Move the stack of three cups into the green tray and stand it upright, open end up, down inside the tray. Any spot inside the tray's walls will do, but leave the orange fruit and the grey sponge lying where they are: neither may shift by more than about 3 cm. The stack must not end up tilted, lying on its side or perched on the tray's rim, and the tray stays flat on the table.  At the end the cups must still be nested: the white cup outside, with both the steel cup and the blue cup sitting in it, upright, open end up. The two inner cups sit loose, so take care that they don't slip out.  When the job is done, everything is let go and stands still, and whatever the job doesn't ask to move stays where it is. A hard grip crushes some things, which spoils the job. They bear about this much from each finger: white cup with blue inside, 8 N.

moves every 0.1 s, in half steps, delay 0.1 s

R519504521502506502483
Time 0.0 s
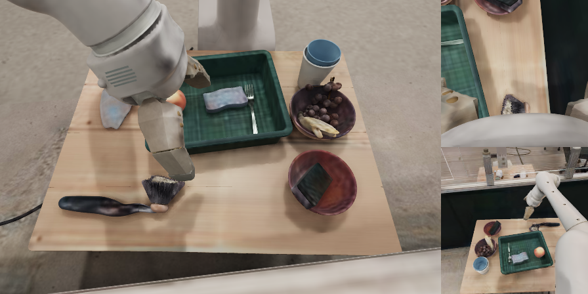C564 R499576293540590482511515598191e463513399

R539510541502510506483
R544504555502510508472
R540498555500512508481
R540500553500512508490
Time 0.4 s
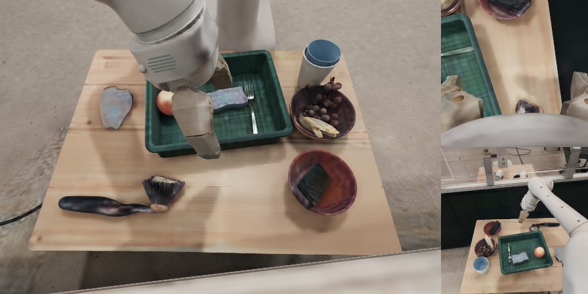C564 R507579301535592481518513598163e461507404

R542500553502510508481
R544502553502510508482
R545502551502510506490
R544502553500510506481
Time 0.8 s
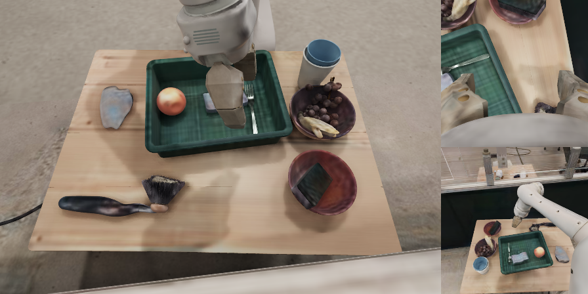C564 R516581312529594481526512596141e460499411

R546504553500512508482
R546504553502510508490
R549502551502510508481
R554504552502510508482
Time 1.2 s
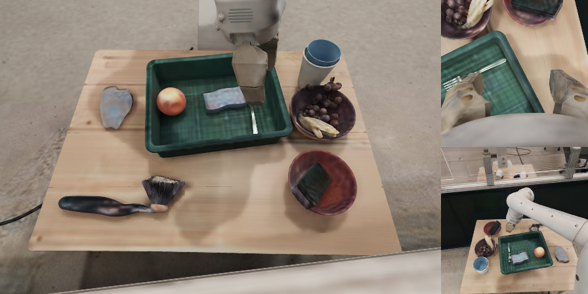C564 R525583322522595480535512593120e462493415

R554504552500508508490
R553504550500508508481
R556506552502510508482
R555506550502508506490
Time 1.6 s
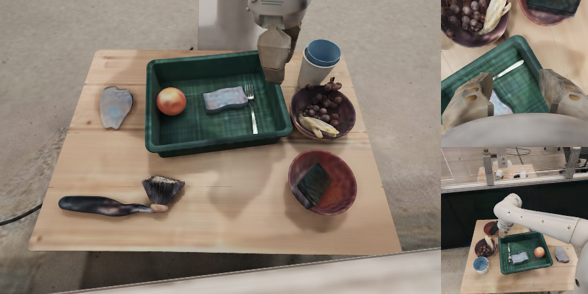C564 R534585333515597480543512590095e466488416

R556506552502508506481
R554506552502510508482
R556506552502508508490
R558506552500508508481
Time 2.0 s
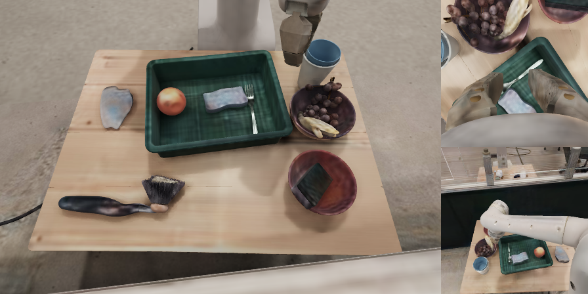C564 R544587343509598481550512586074e471484416

R556508554500508508482
R556508554502508508490
R556508552502508508481
R558508554502508506482
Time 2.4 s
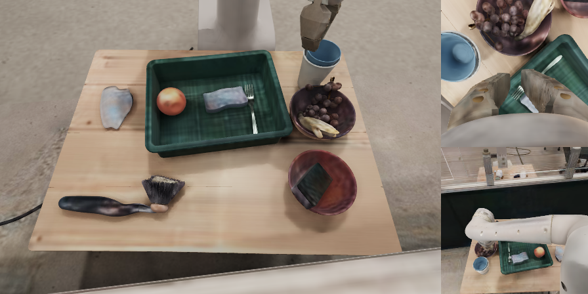C564 R554589353502598482557513581053e478482413

R556508554502508506490
R554508552502508508500
R558510554502508508500
R558510554502508506500
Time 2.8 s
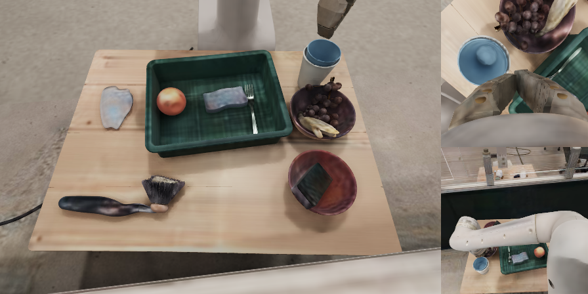C564 R563591364495599485564515575039e486482410

R553514550502506506500
R545516545502506506500
R539516539504504506500
R531514533502502504500
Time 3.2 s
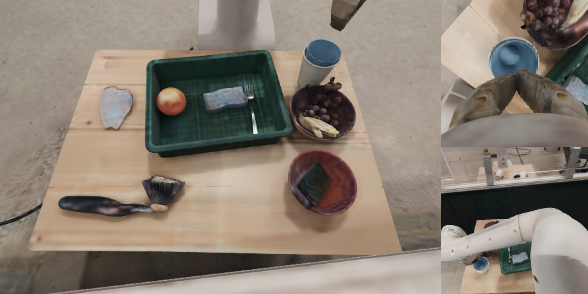C564 R572594372490599486569516571039e494483406

R527510525502502504500
R517512520
R514516514
R510516510500500500500
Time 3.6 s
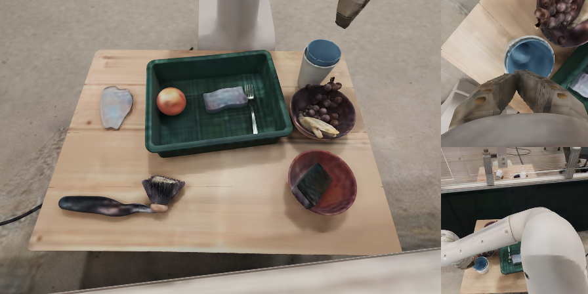C564 R576596377488598488570517570039e499484403

R510516510
R508514512502500500500
R508514512
R508512510
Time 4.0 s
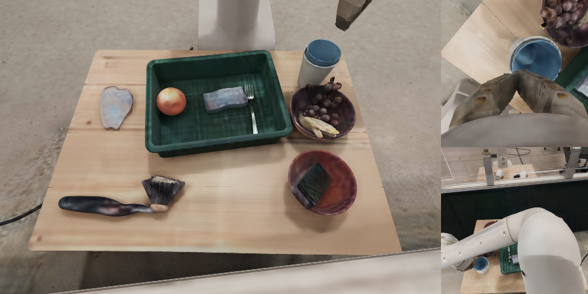C564 R577598378488599488570517569039e501485402

R506508506
R502504504
R502504502
hold
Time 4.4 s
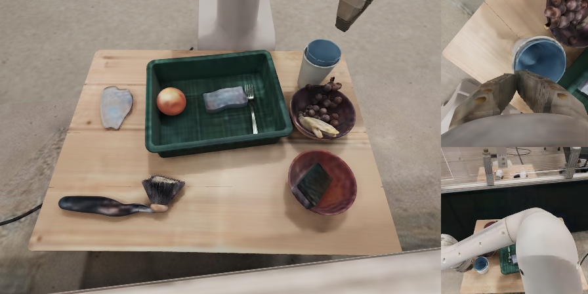C564 R578599379488599488570517569039e502486401

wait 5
R498508498
R496518494
R492534490
R488546486
R486556488
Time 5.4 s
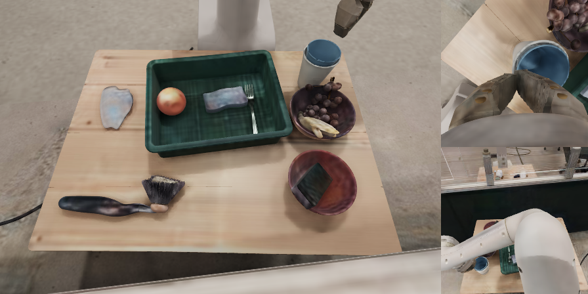C564 R578604377489599488570517570039e502488399

R488558492
R488556494
R490550494
R492536496500502502495
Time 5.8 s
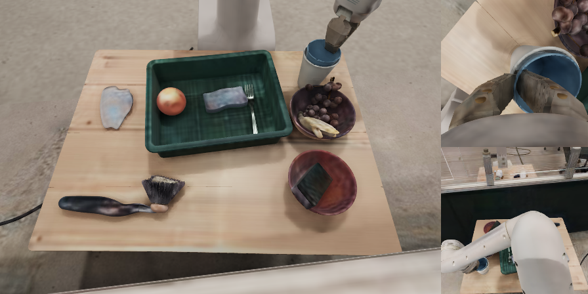C564 R576614376489599488570517569039e503493395

R494526498500502502495
R496514500500500502495
R496506500500500502495
R498500498500500500495
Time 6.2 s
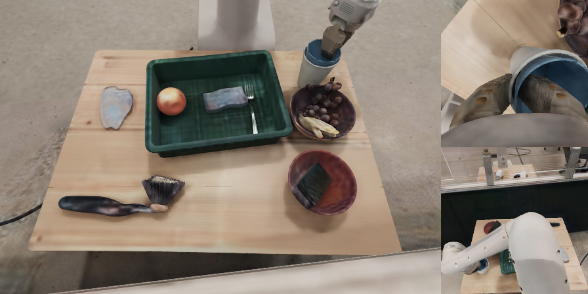C564 R576618376488599488570517569034e505495393

R496500496500500500495
R496500496500500500495
R496500496500502500495
R496500496500502500495
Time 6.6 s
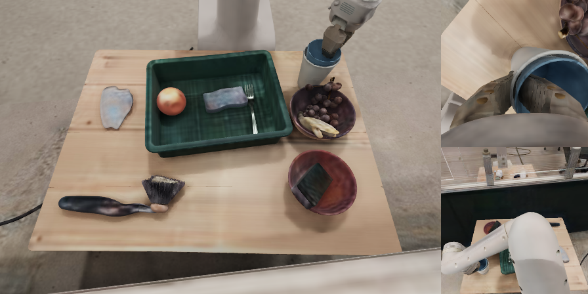C564 R576618376488599488570517570027e505495393

R496500496500502500495
R496500496500502500495
R496500498500502500495
R496500498500502500495
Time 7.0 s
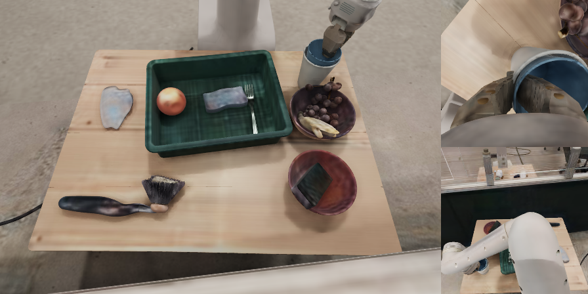C564 R576618376488599488570517569021e505495393

R496500496500500502495
R496500496500500502495
R496500498500502500495
R498500498500502500495
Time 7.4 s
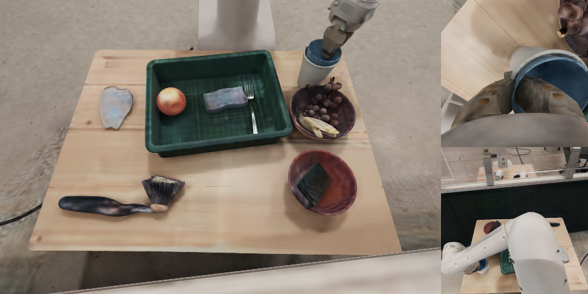C564 R576618376487598488570517569015e505495393

R498500498500500500495
hold
hold
R496500498
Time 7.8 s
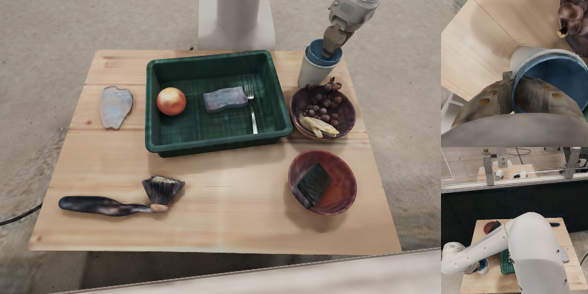C564 R576618376488598488570517569012e505495393

R496492498
R498484498
R498464498
R500446496
R500424494
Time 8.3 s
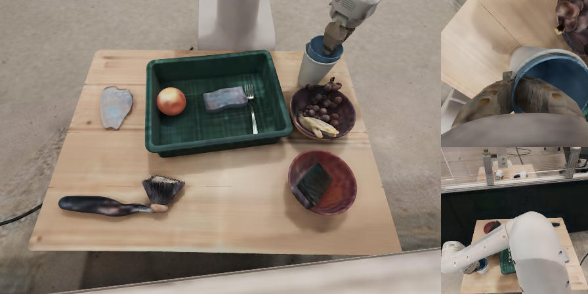C564 R575615376487599489570517570012e504493395

R500412494
R500412492
R500418494
R500438494
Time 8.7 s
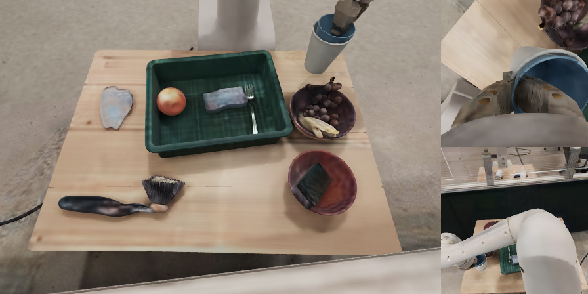C564 R575600376487599489570517570012e500487400

R502452494
R500474498
R500486498
R498494498
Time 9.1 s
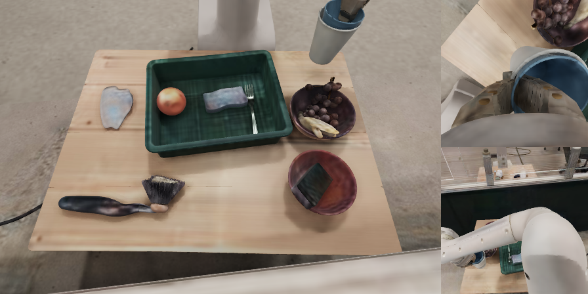C564 R576593375487598488570517569012e499484404

R498496498
R498496498
R498496498
R500496500
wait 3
R490498492
R478498485500502500500
R455500469500506500500
R441500458500508500500
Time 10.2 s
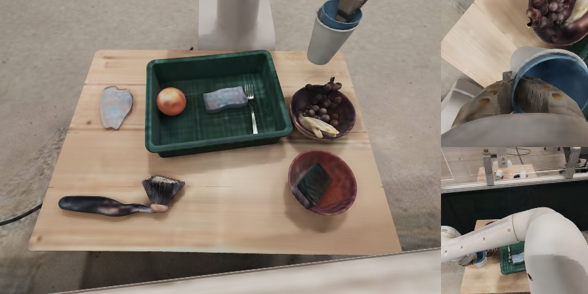C564 R573592374487599488570517569012e497483405

R455500469500506500500
R455500471500506500500
R447500464
R441502458500506500500
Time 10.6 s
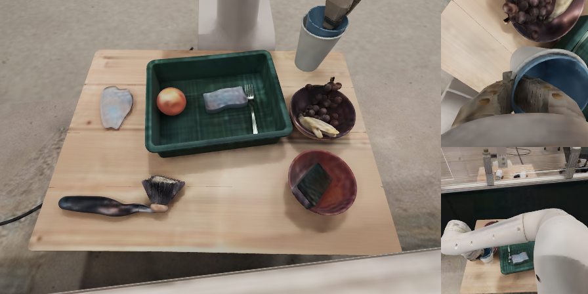C564 R564592367487599489572517567012e491483407

R441502460500508500500
R437504460500508500500
R439504462500508500500
R439504462500506500500
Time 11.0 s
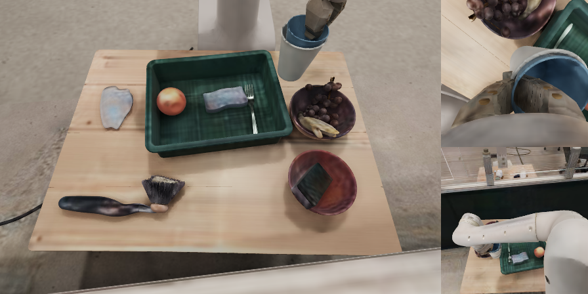C564 R552592359487598489574517564012e485483409

R439504458500506500500
R441504462500508500500
R441504462500506500500
R437506460500506500500
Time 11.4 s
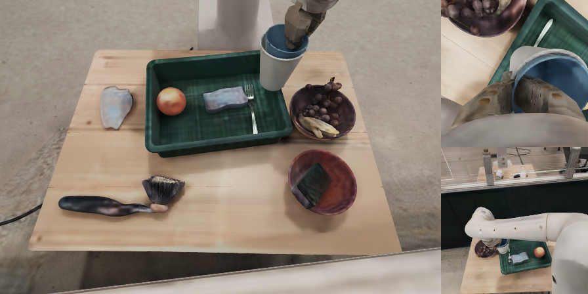C564 R542592352486598489576518562012e480484411

R439506462502508500500
R441510462502506500500
R439512462500506500500
R447514469500506500500
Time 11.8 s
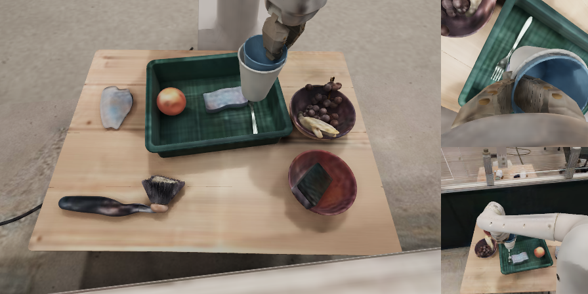C564 R530592344486599490579517559012e476485411

R453526471500506500500
R455540471
R461560477502504502500
R472570485
